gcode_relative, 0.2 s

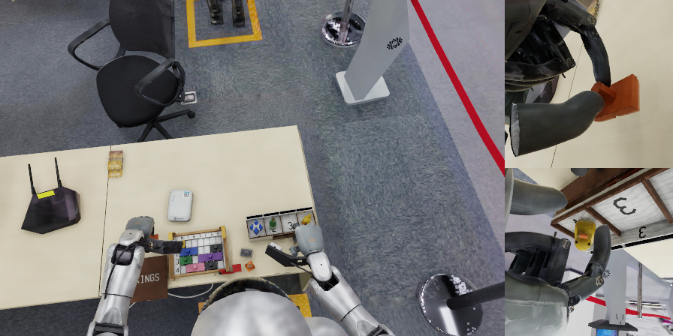R 395 -162 79, 21 8 -97, 92 33 23, 31, tips -51 146 34, -14 180 84, -19 120 31, -40 123 35, -59 115 34. L 429 345 66, -13 21 -97, -99 5 14, 11, tips 45 -121 80, 40 -142 116, 16 -111 61, -1 -116 67, -23 -112 66. Camera 35 -6 1305, 46 -1 -89, -6 -100 -2

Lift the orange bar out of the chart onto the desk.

T1 G91 G1 X0.0 Y0.0 Z0.0 A0.0 B0.0 C0.0 S33.3
T1 M100 (index) -0.2 0.9 0.0
T2 G91 G1 X-1.0 Y3.4 Z-16.6 A0.1 B0.1 C0.0 S6.5
